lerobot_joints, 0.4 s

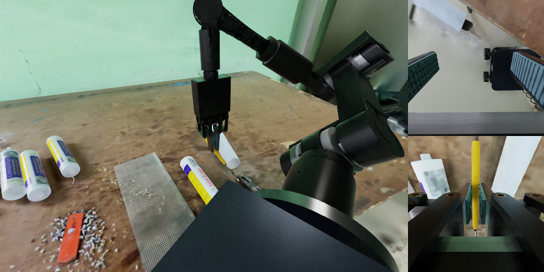R joints 34 18 -103 115 122 66, 319 -394 87, -10 4 -99, -45 -89 1, 9. L joints -41 24 -90 70 -127 150, 372 431 140, 1 -2 -100, -1 -100 2, 84. Torso joints 27. Base. Head -52 35. Camera 83 -43 435, 49 -64 -59, -79 -61 0
{"right_j1.pos": 33.8, "right_j2.pos": 17.9, "right_j3.pos": -102.6, "right_j4.pos": 115.0, "right_j5.pos": 121.9, "right_j6.pos": 65.5, "right_grip.pos": 11, "left_j1.pos": -41.5, "left_j2.pos": 23.7, "left_j3.pos": -89.7, "left_j4.pos": 69.8, "left_j5.pos": -126.5, "left_j6.pos": 149.8, "left_grip.pos": 100, "t1.pos": 27.1, "forward.pos": 0.0, "left.pos": 0.0, "turn_left.pos": 0.0, "pan.pos": -51.9, "tilt.pos": 35.4}

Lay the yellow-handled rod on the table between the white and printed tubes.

{"right_j1.pos": 28.0, "right_j2.pos": 15.0, "right_j3.pos": -107.6, "right_j4.pos": 112.1, "right_j5.pos": 116.6, "right_j6.pos": 65.8, "right_grip.pos": 0, "left_j1.pos": -41.5, "left_j2.pos": 23.7, "left_j3.pos": -89.7, "left_j4.pos": 69.8, "left_j5.pos": -126.5, "left_j6.pos": 149.8, "left_grip.pos": 100, "t1.pos": 27.0, "forward.pos": 0.0, "left.pos": 0.0, "turn_left.pos": 0.1, "pan.pos": -51.8, "tilt.pos": 35.4}
